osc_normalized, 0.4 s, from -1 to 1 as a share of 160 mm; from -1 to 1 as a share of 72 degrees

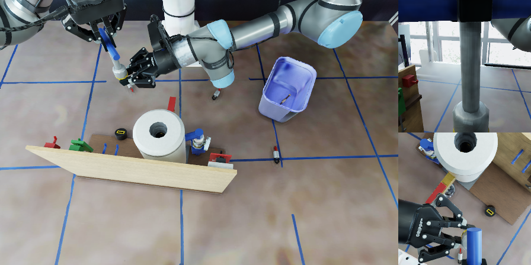R 431 -158 433, -3 -1 -100, 49 -87 -1, 17. L 425 -157 300, 17 -92 -34, -98 -18 -1, 27. Camera 849 21 817, -42 6 -91, 5 100 4

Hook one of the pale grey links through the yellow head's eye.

[0.002, 0.000, -0.002, 0.000, 0.000, 0.000, 0.99, -0.025, 0.249, -0.034, 0.004, 0.042, 0.026, -0.19]
